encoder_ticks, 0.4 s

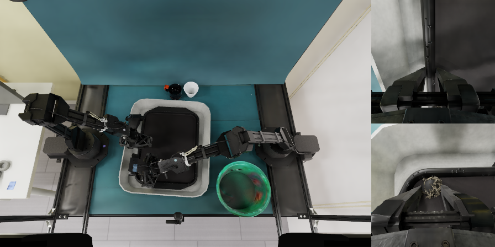R joints 14 52 -33 -15 39 26, -123 186 23, 4 56 -83, 100 -7 0, 30. L joints 2 -2 53 -1 32 -84, 7 210 21, -1 -12 -99, -5 -99 12, 16. Camera -310 -18 1065, 39 0 -92, 0 -100 0
2202,2641,1673,1880,2492,2348,30,2068,2021,2656,2034,2412,1096,16

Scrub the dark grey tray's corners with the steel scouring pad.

2163,2470,2002,1840,2335,2383,0,2068,2024,2659,2031,2409,1096,0
